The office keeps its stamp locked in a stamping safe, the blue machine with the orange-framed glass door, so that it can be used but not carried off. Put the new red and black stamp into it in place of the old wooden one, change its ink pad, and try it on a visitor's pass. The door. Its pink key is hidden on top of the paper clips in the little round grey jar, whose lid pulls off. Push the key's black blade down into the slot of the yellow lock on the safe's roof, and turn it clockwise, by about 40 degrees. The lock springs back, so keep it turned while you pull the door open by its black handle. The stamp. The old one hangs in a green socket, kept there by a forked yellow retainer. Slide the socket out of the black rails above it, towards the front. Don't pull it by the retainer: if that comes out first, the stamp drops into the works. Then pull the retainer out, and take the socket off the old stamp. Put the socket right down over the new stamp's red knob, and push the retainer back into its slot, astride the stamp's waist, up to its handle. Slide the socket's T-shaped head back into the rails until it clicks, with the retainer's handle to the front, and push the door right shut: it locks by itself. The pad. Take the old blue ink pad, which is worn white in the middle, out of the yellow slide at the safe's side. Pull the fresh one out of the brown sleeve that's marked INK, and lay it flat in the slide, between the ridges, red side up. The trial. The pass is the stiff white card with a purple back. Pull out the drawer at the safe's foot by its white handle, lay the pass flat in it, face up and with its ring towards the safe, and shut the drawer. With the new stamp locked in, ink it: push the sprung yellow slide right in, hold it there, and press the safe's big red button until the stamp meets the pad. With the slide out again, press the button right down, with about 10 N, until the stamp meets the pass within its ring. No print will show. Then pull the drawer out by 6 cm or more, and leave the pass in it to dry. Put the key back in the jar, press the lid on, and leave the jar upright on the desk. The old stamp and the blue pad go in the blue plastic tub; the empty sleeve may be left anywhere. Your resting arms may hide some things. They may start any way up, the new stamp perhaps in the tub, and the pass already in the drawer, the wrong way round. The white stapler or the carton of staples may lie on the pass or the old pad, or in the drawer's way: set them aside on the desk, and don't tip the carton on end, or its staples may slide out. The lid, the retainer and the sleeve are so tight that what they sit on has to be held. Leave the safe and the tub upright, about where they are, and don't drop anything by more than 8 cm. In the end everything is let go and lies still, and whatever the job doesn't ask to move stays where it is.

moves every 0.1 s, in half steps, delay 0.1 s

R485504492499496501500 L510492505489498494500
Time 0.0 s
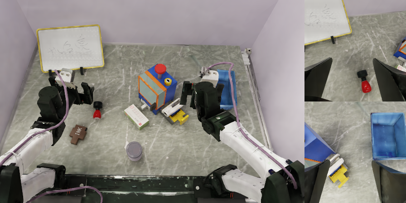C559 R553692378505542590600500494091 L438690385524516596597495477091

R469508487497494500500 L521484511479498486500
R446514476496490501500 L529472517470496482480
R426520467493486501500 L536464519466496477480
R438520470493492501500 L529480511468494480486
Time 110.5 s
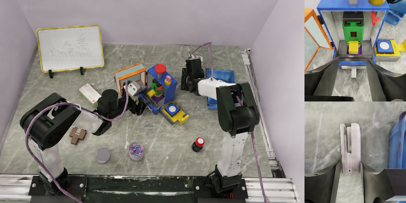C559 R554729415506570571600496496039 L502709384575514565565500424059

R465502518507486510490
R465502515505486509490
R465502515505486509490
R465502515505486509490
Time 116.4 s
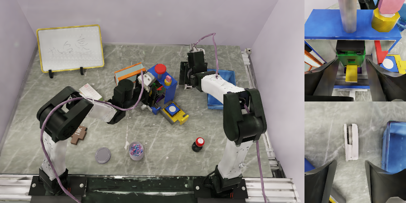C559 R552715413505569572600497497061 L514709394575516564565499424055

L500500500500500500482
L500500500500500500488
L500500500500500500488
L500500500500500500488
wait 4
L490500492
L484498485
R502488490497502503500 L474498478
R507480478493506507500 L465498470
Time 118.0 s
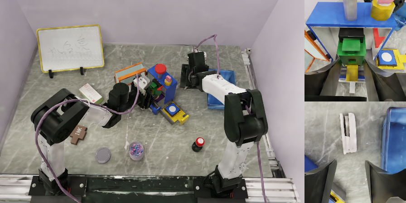C559 R555715406506576565600499492061 L508709389574517565566499425046

R508414449486522521500 L443480444
R501420442484522521500 L439470439
R492430432479522522500 L459452429506502497490
R485436424476520522500 L481446417507500496490
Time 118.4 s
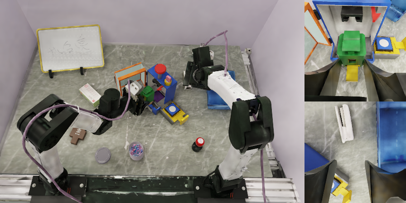C559 R555707399507581558598505481061 L500709381574520565566498425046

R484446436482516519500 L496456430506498497490
R475448434482514516500 L519474429
R468448432482512516500 L530490435500490500490
R461446433482510516500 L531500436499486501490
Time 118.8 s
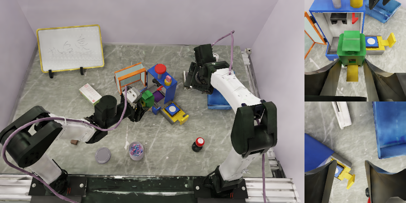C559 R555704392507587549596508473061 L502704371575518563564500424046

R456444429482508516500 L538500435499486499490
R459444426482510516500 L536498445502482496490
R458446422481512515500 L539496448502480496490
R469452439487510512500 L525496469503482494490
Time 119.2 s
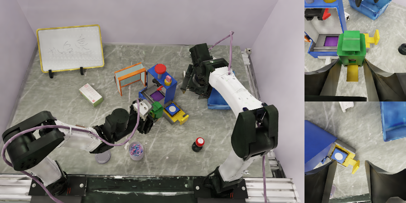C559 R549700383504591541594510468061 L511705359574520564565501424046

R472452436484510512500 L534498477502480493490
R476450432483512511500 L544496486505476490490
R474444424480514510500 L563494480506474486490
R476450438485510511500 L552486480506480486490
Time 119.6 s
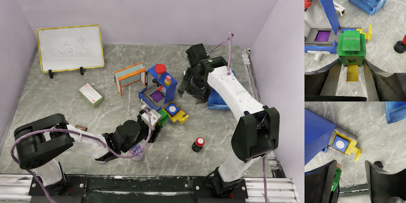C559 R545697374503595531592510462061 L519711351569523568569503428046

R483450437485512508500 L549488491508476485490
R490454439485514508500 L548490505508470482490
R490454439484512506500 L556494508508468482490
R490454444487510506500 L548508499505474485490
